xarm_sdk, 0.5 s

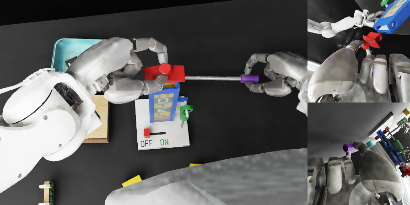R 475 -238 57, 13 58 -80, -97 23 0, 17, tips -42 -83 194, -42 -108 196, -24 -79 96, -4 -83 91, 16 -88 80. L 422 -2 323, -8 -82 -56, 100 -9 0, 17, tips -41 81 194, -42 107 195, -25 76 99, -5 79 94, 14 82 84. Camera 191 54 871, 31 -5 -95, -17 -99 0
right.set_servo_cartesian([475.1, -237.8, 56.6, 179.8, 36.6, -103.2])
right.set_gripper_position(151)
right.move_thumb(-42.4, -83.0, 194.5)
right.move_index(-41.8, -108.0, 195.6)
right.move_middle(-23.9, -78.6, 96.0)
right.move_ring(-4.3, -82.7, 90.7)
right.move_little(16.4, -88.1, 79.6)
left.set_servo_cartesian([422.1, -2.5, 322.9, -179.7, 55.9, 84.9])
left.set_gripper_position(152)
left.move_thumb(-41.5, 81.3, 194.1)
left.move_index(-42.1, 107.1, 194.7)
left.move_middle(-24.8, 76.2, 99.3)
left.move_ring(-4.7, 78.6, 94.0)
left.move_little(14.2, 82.2, 84.5)

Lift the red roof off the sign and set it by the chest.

right.set_servo_cartesian([474.7, -232.3, 42.4, 180.3, 36.7, -103.2])
right.set_gripper_position(84)
right.move_thumb(-42.7, -82.4, 194.8)
right.move_index(-41.9, -108.3, 195.7)
right.move_little(16.3, -88.2, 79.6)
left.set_servo_cartesian([422.3, -2.4, 322.8, -179.7, 55.8, 85.0])
left.set_gripper_position(102)
